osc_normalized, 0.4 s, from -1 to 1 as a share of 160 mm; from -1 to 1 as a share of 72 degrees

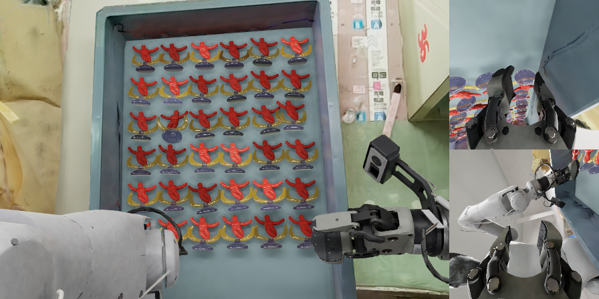R 330 -59 247, 0 100 0, -34 0 -94, 46. L 309 235 58, 7 25 -96, -8 97 25, 32. Camera 290 -6 897, 23 10 -97, 1 -99 -11

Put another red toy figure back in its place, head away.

[0.000, 0.000, 0.000, 0.000, 0.000, 0.000, 0.24, 0.001, 0.000, -0.030, 0.000, 0.000, 0.000, 0.23]
